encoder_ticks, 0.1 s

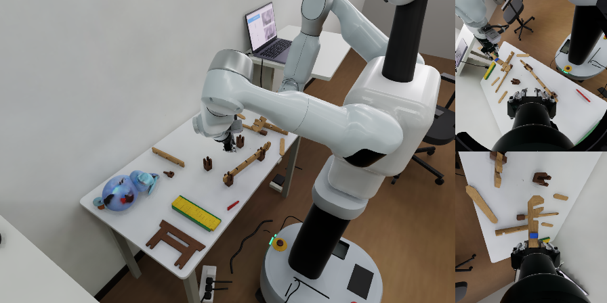R joints 58 86 -145 112 90 -36 27, 491 -340 148, 50 -48 -72, 86 18 48, 34. L joints -54 -61 120 -97 -25 -23 14, 466 43 182, 5 -56 -83, -55 67 -49, 26. Camera -2 800 962, 41 -62 -67, -84 -55 0
2702,3021,393,3325,3075,1637,2356,34,1430,1356,3418,944,1769,1790,2203,26

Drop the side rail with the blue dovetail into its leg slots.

2711,3031,382,3391,3026,1638,2443,0,1430,1356,3418,944,1769,1790,2203,26
